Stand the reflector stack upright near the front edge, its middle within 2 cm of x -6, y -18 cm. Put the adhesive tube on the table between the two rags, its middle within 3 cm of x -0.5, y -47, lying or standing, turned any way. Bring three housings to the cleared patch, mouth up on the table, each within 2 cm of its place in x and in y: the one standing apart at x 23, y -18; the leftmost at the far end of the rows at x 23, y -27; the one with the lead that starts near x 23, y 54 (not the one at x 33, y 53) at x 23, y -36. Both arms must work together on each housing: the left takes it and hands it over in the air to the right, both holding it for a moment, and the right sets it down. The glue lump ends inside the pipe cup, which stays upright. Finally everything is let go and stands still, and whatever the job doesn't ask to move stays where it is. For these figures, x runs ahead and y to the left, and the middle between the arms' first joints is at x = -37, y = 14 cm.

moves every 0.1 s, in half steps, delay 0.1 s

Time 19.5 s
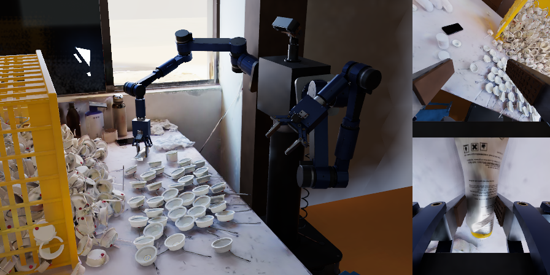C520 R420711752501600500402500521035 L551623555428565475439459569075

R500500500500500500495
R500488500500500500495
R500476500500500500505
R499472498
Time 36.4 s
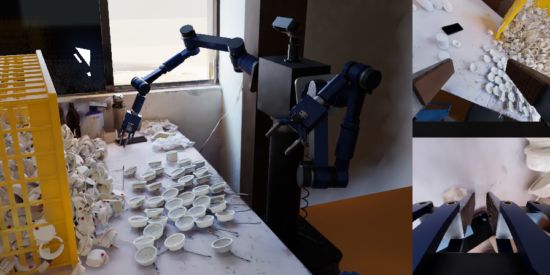C520 R387711788461592495409461488018 L551623555428565475439459569075

R506500498
R504500499
R504500499
R504500499
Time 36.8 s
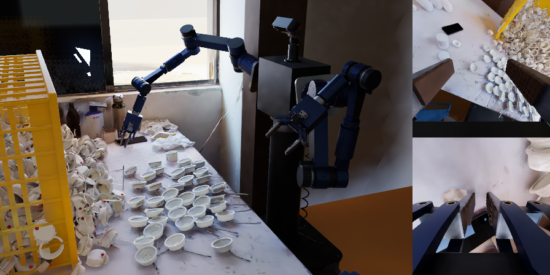C520 R388711788461592495409461489018 L551623555428565475439459569075

R504500499
R505500496
R503500498502502499500
R504500499
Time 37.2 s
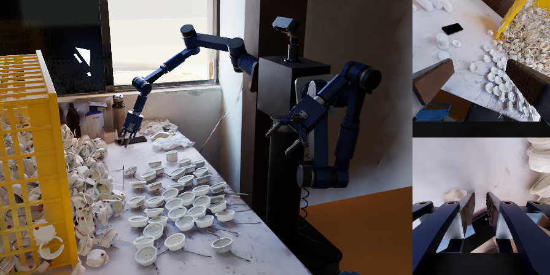C520 R389711788461592496409461489018 L551623555428565475439459569075

R504498499
R504500499
R504500499
R504500499
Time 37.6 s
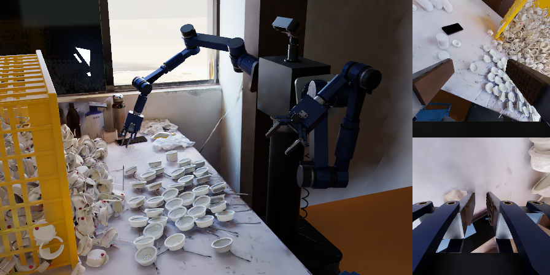C520 R390711787461592496408461490018 L551623555428565475439459569075

hold
hold
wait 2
R508500501500506500500
R517500502500512500500
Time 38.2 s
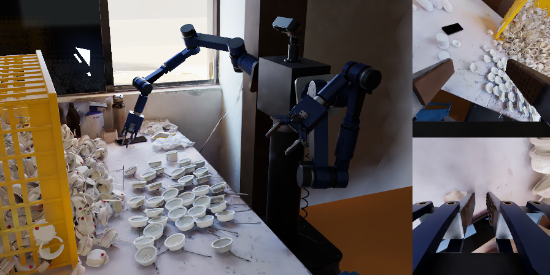C520 R390711787461592496408461491018 L551623555428565475439459569075

R520500502500514500500
R521500504500514500500
R515498503501510502500
R504490502
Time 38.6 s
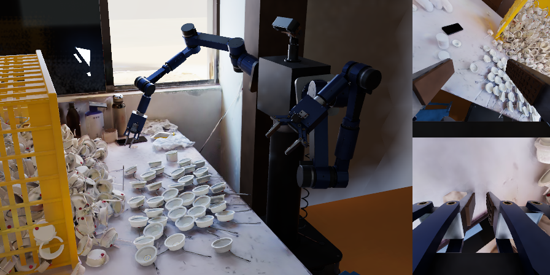C520 R394711788461592501408461500018 L551623555428565475439459569075

R496484501
R500488503508490497500
R502492509518480494500
R502492509522478493500
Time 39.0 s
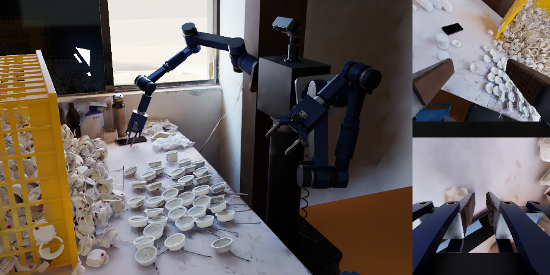C520 R396710790463593504407463494018 L551623555428565475439459569075

R502494506522478493500
R501494504519478492500
R502496506519480492500
R502498503512490496500
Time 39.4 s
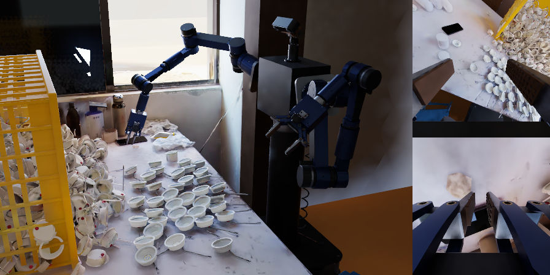C520 R397708792467593514408472473018 L551623555428565475439459569075

R501498502510488497500
R501498507516484495500
R501500504514488495500
R501500502510488497500
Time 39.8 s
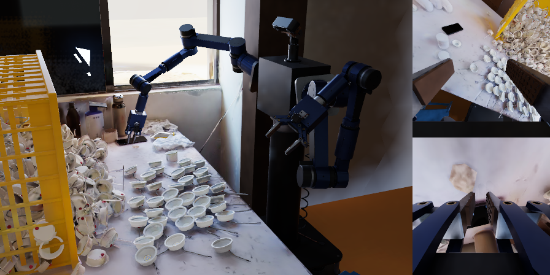C520 R397708793469593520410479461018 L551623555428565475439459569075

R502500503512486496500
R502502503512488496500
R500502503509492498500
R501500502508492497500
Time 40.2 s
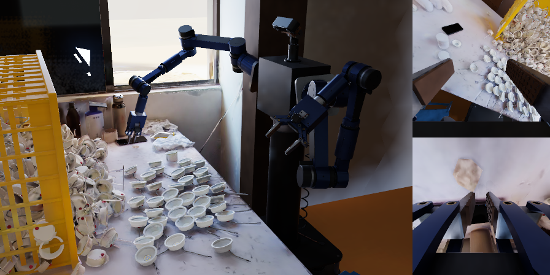C520 R397708794469592526414485452018 L551623555428565475439459569075

R501500504509490495500
R501502504510490497500
R502502503509490498500
R501502502508492497500
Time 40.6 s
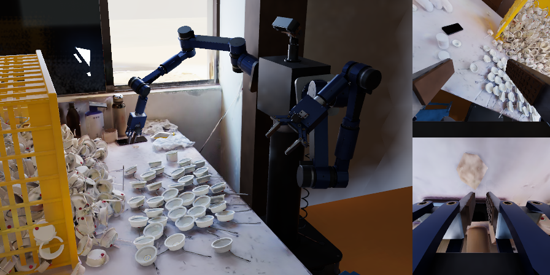C520 R398708795470590530417491445018 L551623555428565475439459569075

R500502503508494497500
R501502502508492497500
R501502504508490497500
R501502504509490498500
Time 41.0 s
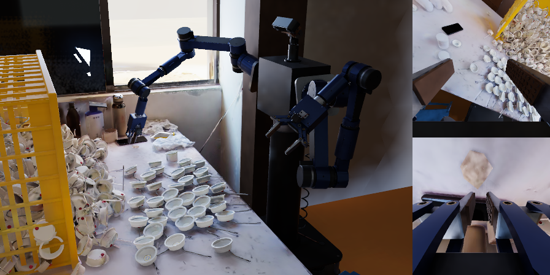C520 R398709796470589533421496439018 L551623555428565475439459569075

R502502503509492498500
R500502500503496498500
hold
hold
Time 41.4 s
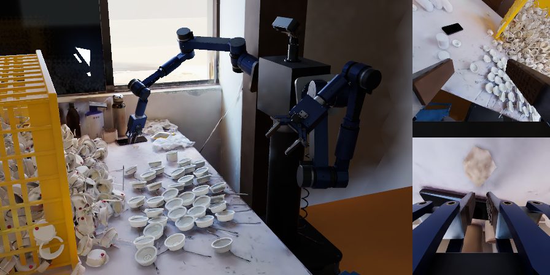C520 R398709796469588536424500436018 L551623555428565475439459569075

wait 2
R503508500
R504516502500504500500
R505512496
R507506492
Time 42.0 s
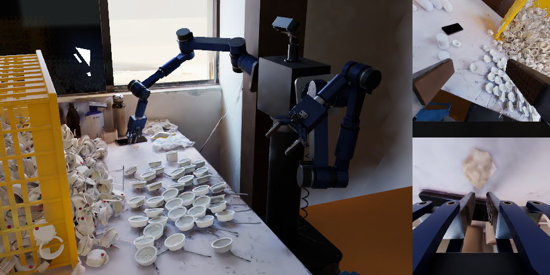C520 R398710796470588536423500436018 L551623555428565475439459569075

R509504488
R512504486
R515502481
R517498479500502500500
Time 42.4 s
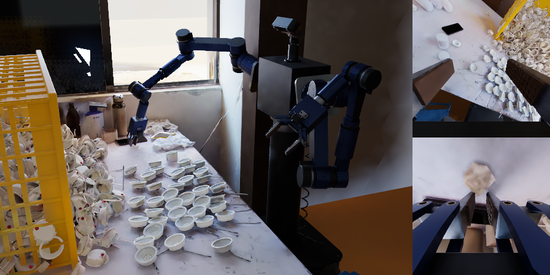C520 R400711794470588537422500437018 L551623555428565475439459569075

R510498490
R510500487500506500500
R517500479500510500500
R512500483
